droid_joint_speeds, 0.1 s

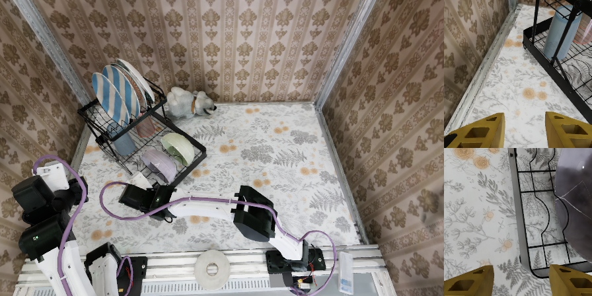R joints 75 125 105 -38 27 21, 220 196 114, 56 33 -76, 65 -75 15, 41. L joints 32 34 54 -54 11 7, 196 386 265, 79 25 -56, 31 -95 1, 30. Camera -136 -34 924, 56 -3 -83, -4 -100 1

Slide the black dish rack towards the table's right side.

[0.03, 0.06, 0.02, 0.05, 0.02, 0.00, 0.58, 0.03, -0.01, 0.00, -0.01, 0.03, 0.02, 0.69]
